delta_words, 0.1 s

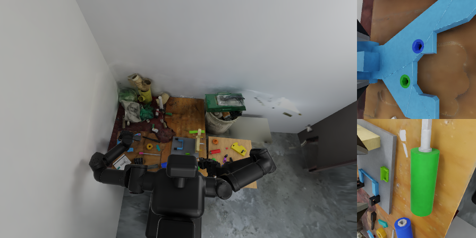R 174 1295 300, -52 74 44, -84 -35 -40, 64. L -478 1344 471, -46 89 2, 6 5 -100, 52. Camera 1424, 2 88 47, 100 -2 0

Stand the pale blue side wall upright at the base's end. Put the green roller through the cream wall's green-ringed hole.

R left 6 down 6 near 6 tipaway 3 ccw 8 tipright 5 close 1 L right 0 tipaway 0 close 1
